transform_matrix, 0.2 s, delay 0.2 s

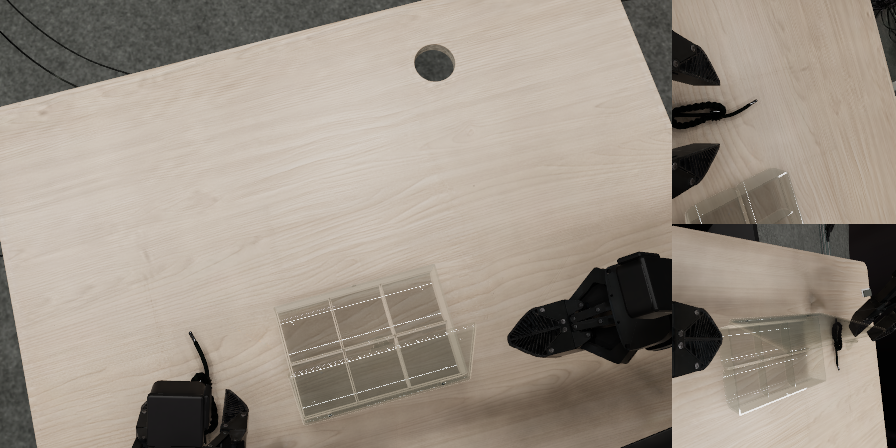R 225 -144 111, 6 71 -71, 99 -13 -4, 0. L 249 184 76, 59 -11 -80, -29 -95 -8, 55. Camera 156 66 956, 26 -7 -96, -27 -96 0
right matrix: 0.115 0.991 0.063 0.225 0.697 -0.126 0.706 -0.144 0.708 -0.037 -0.705 0.111; gripper: 0.000
left matrix: 0.757 -0.290 0.585 0.249 -0.280 -0.954 -0.110 0.184 0.590 -0.081 -0.803 0.076; gripper: 0.055

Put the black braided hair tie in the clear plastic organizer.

left matrix: 0.859 -0.109 0.500 0.250 -0.093 -0.994 -0.056 0.192 0.503 0.002 -0.864 0.073; gripper: 0.056
